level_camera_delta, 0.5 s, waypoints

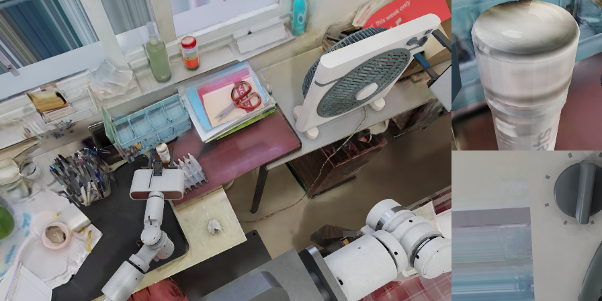R 571 796 665, -45 0 89, -5 100 -2, 85. L -217 1111 472, -2 33 94, 100 1 2, 59. Camera 1217, 0 92 40, 100 0 0

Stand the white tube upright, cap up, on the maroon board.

R500500500500500500499 L499479487500500500512
